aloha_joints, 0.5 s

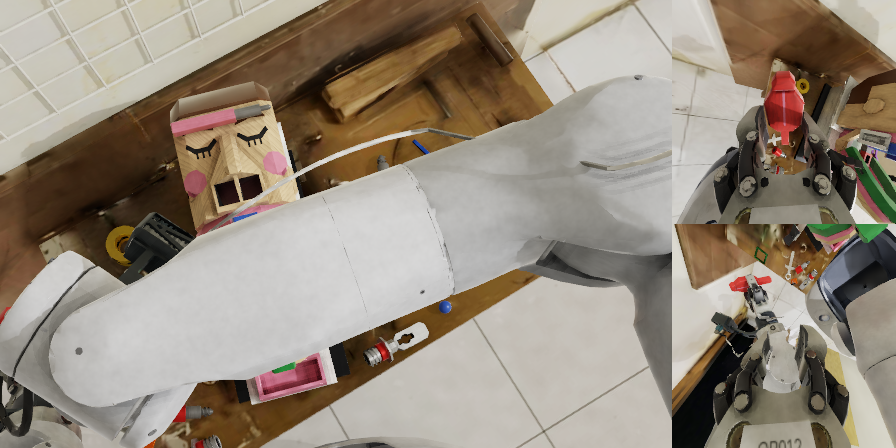R joints -4 -94 -5 -92 164 35 -76, 280 160 369, 7 18 -98, -71 -68 -17, 35. L joints 65 -34 -6 -110 -39 36 41, 368 263 172, 71 4 -70, 43 -81 39, 45. Camera 175 1 1114, 25 -6 -97, -25 -97 0
[1.133, -0.588, -0.111, -1.912, -0.688, 0.627, 0.716, 0.36, -0.068, -1.641, -0.081, -1.609, 2.865, 0.613, -1.320, 0.28]

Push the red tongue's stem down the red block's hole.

[1.053, -0.465, 0.059, -1.957, -0.301, 0.555, 0.599, 0.24, 0.005, -1.668, -0.136, -1.586, 2.888, 0.598, -1.262, 0.29]
